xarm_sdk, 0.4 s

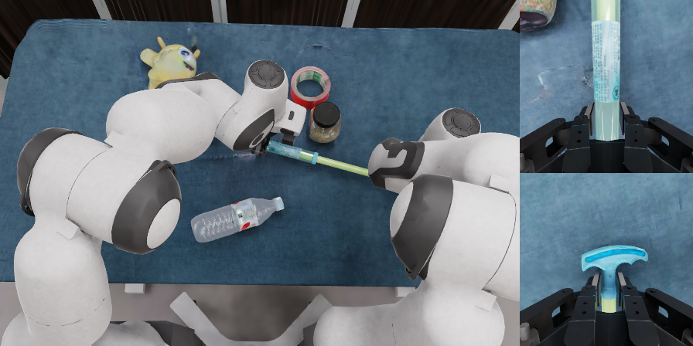R 387 -408 51, -1 -2 -100, -96 29 0, 17. L 496 -49 52, 1 1 -100, -96 29 -1, 27. Camera 6 -35 1173, 34 0 -94, -1 -100 0
right.set_servo_cartesian([386.9, -408.2, 50.8, -180.0, -1.1, -107.1])
right.set_gripper_position(174)
left.set_servo_cartesian([495.7, -49.1, 51.5, -179.6, 0.6, -106.9])
left.set_gripper_position(272)

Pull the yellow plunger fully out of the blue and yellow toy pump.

right.set_servo_cartesian([361.8, -481.7, 53.3, -179.9, 0.1, -107.2])
right.set_gripper_position(4)
left.set_servo_cartesian([495.6, -47.2, 50.6, -180.0, 0.0, -107.0])
left.set_gripper_position(3)
